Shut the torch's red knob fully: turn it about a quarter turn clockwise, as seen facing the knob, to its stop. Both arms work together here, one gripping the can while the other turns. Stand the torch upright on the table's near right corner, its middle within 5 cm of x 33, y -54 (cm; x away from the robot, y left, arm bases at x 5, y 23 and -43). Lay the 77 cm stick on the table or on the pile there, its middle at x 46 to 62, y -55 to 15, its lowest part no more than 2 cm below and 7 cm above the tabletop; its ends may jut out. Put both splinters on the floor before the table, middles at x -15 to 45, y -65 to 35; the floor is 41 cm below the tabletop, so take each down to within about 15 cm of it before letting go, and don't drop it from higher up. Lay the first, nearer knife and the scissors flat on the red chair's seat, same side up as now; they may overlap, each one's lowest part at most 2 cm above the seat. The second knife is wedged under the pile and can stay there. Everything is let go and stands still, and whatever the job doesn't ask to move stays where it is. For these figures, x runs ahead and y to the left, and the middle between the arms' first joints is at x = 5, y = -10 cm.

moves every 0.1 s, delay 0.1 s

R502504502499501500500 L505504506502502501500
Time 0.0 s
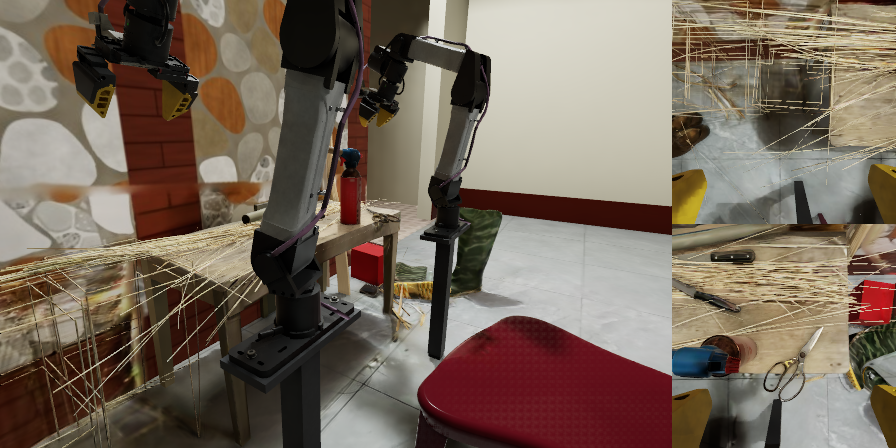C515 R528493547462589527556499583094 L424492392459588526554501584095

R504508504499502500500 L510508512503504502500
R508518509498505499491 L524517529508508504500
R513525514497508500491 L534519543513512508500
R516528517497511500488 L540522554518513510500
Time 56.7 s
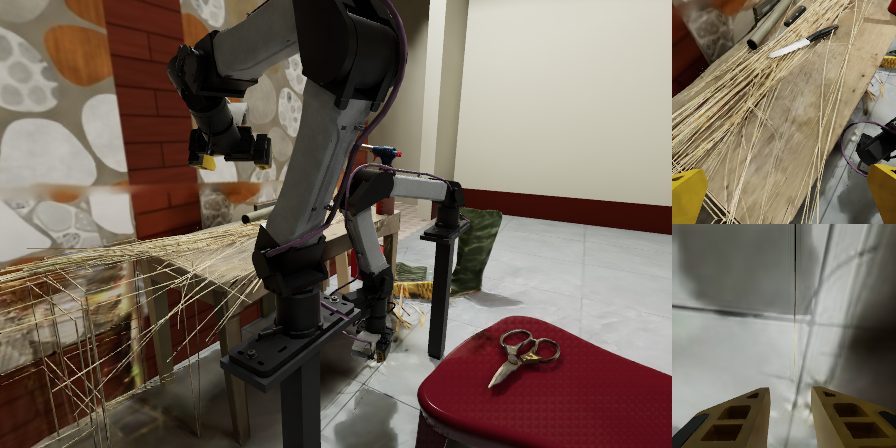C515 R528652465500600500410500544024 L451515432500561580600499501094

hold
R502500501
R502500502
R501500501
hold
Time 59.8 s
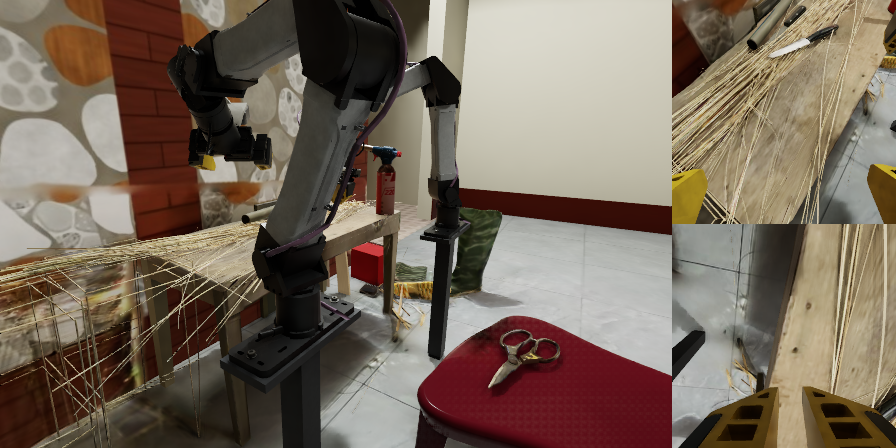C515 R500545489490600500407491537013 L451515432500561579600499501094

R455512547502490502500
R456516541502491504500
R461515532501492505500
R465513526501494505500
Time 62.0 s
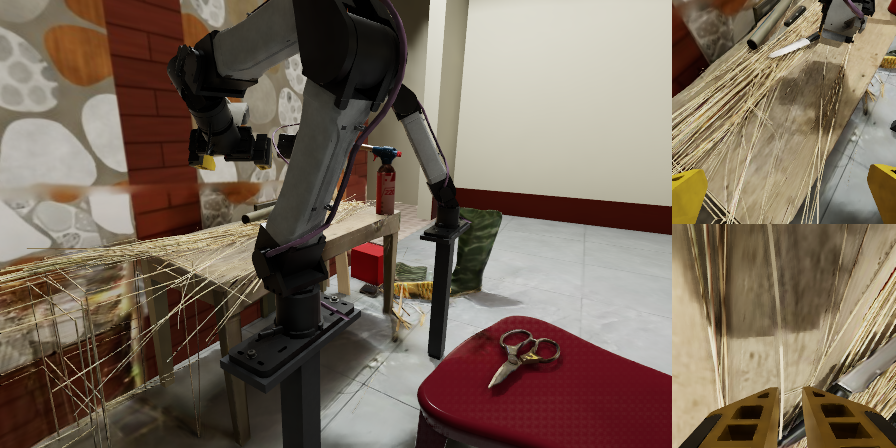C515 R478557511489599501404489527013 L451515432500561579600499501094

R503518500500499494500
R502513500500499495500
R501512500500500496500
R502511500500500495500
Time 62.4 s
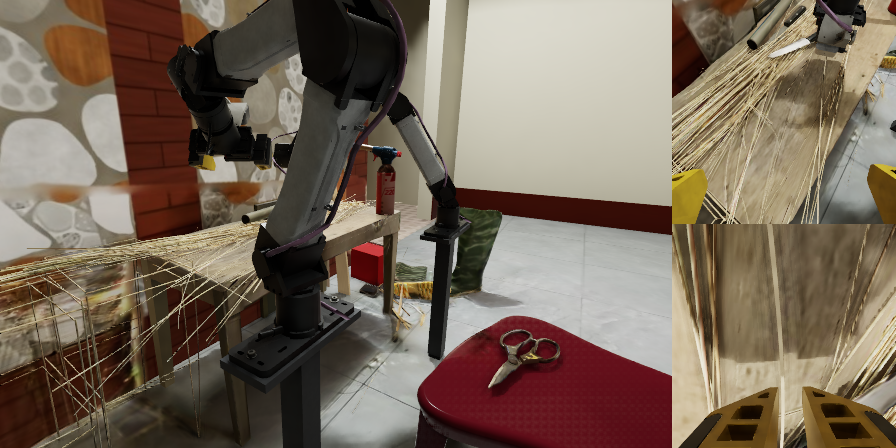C515 R478562511494600500404494527013 L451515432500561579600499501094

R504510500500500495500
R504509500500500496500
R505509500500500496500
R505510500500500496500
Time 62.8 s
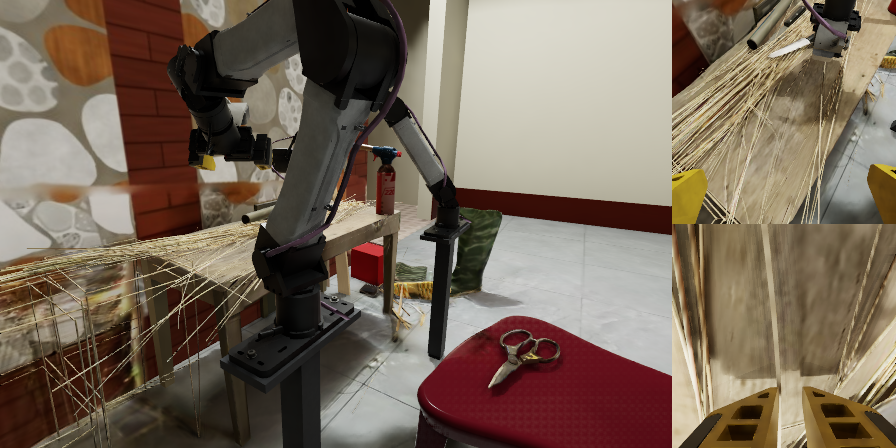C515 R477565511497600500404497527013 L451515432500561579600499501094

R505509500500500497500
R505507500
R504505500
R504505500
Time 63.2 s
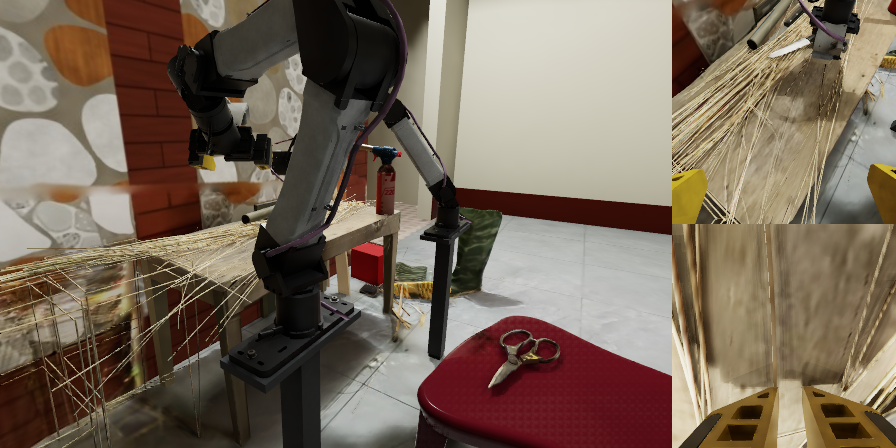C515 R478566511498600500404498527013 L451515432500561579600499501094

R504505500
R504505500
R504505500
R504505500
R504504500
R504504500
R504504500
R504504500
R504504500
R504504500
R504504500
R504504500
R504504500
R504504500
R504501500
R504498500
R504494500
R504490500
R505487499500500498507
R505485499500500499507
R502485500500500500505
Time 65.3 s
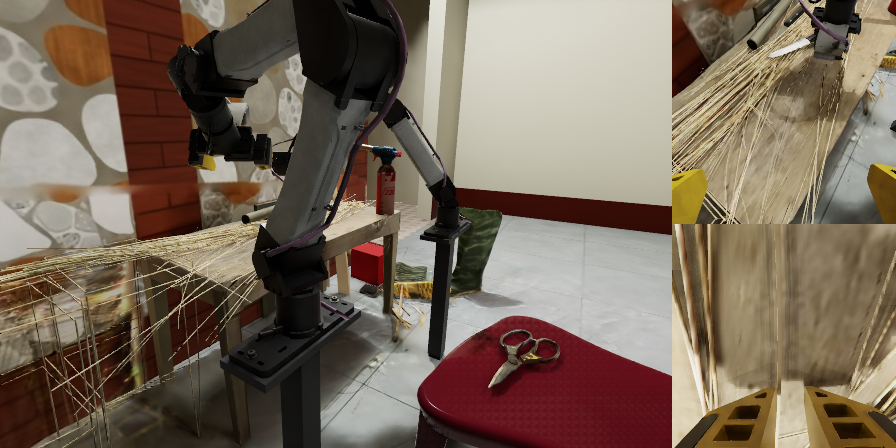C515 R479567511500600500404500527018 L451515432500561579600499501094

R499485500
R497485500
R496485500
R496485501
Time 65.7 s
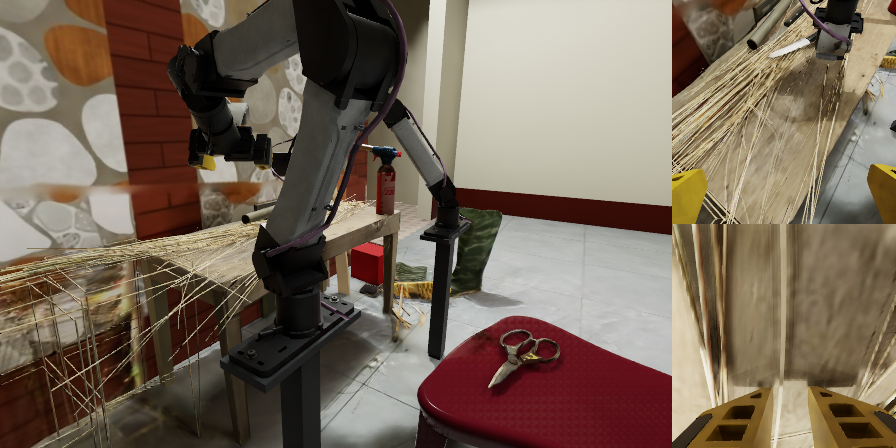C515 R480567510502600499404503527020 L451515432500561579600499501094

R495486501501500503500
R494486501501500504500
R495488501501500504500
R496490500501500503500
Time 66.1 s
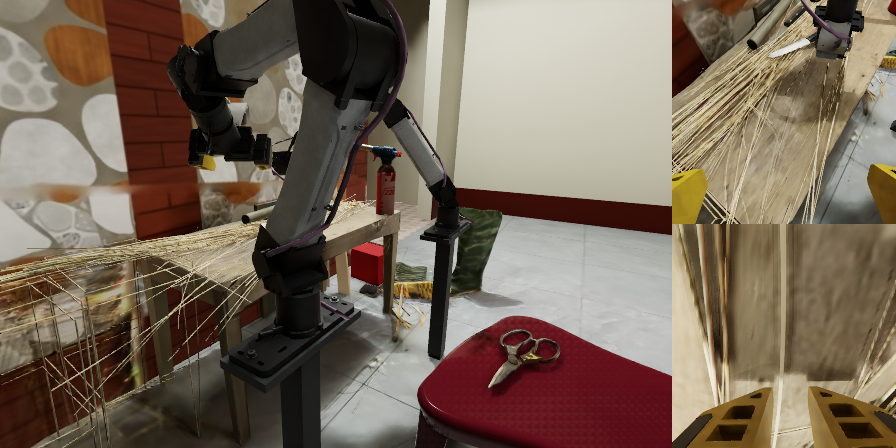C515 R480566510503600499404503527020 L451515432500561579600499501094

R497493500
R498497500
hold
hold
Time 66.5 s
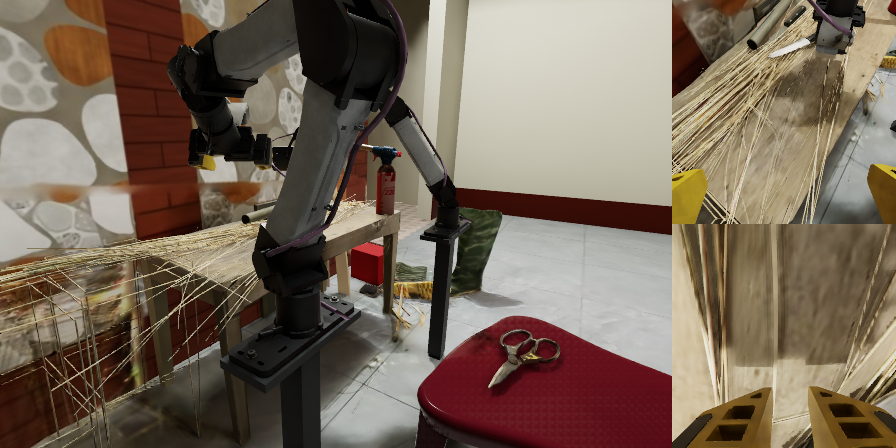C515 R479563511500600500404500527020 L451515432500561579600499501094

hold
R502502499500502500500
R504504499500504500500
R507506498500506500500
R509509497500508500500
R506509498500506500500
R502510499500505501500
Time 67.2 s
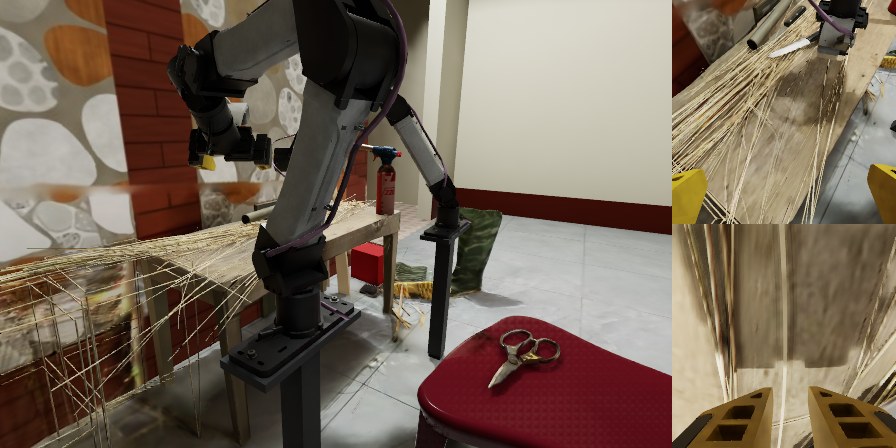C515 R481564510501600500405501531020 L451515432500561579600499501094

R500511499
R500512499
R501512499
R500513499
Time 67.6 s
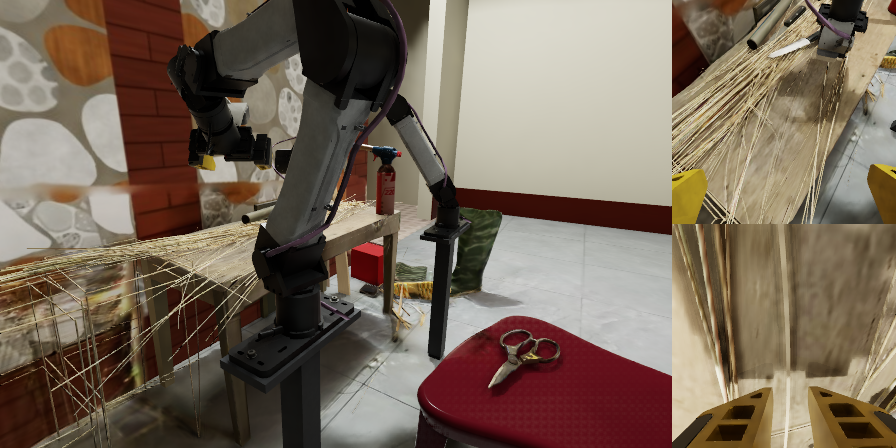C515 R481565510500600500406500533020 L451515432500561579600499501094

R501512499
R501511499
R501509499
R502509499
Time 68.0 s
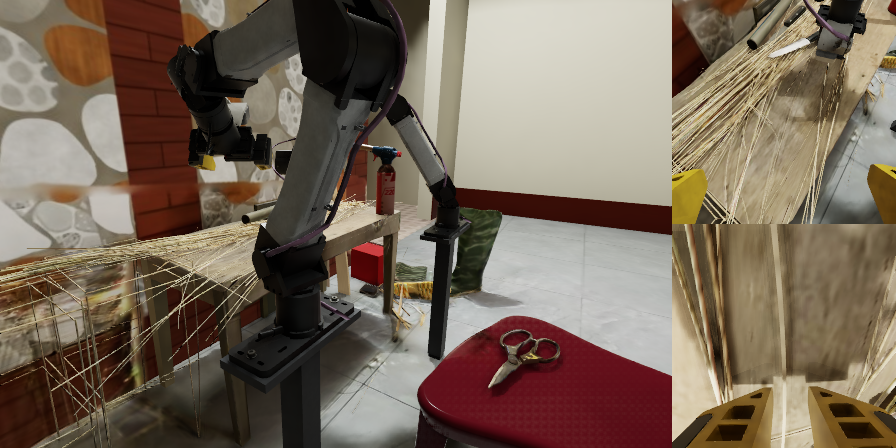C515 R481566511499600500406499534020 L451515432500561579600499501094

R503509499
R503509499
R503509499
R501507499
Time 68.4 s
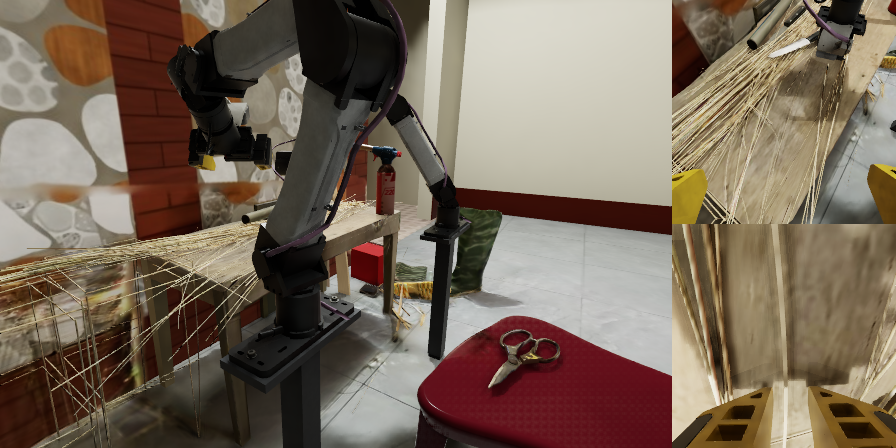C515 R481567511498600500406498534020 L451515432500561579600499501094

R501505499
R501504499
R502504499
R502504499
